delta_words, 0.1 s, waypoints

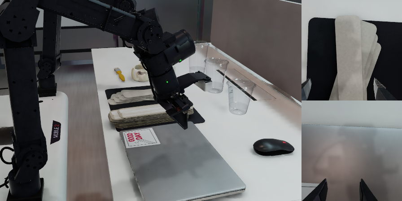R 73 365 708, 37 92 11, 31 -1 -95, 41. L 3 369 1133, 36 93 11, 30 0 -95, 80. Camera 475, 0 40 92, 100 0 0

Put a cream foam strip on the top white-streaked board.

R right 2 down 1 away 3 tipnear 1 cw 1 tipleft 4 close 1 L right 4 down 2 near 2 tipnear 1 ccw 1 tipleft 3 close 1
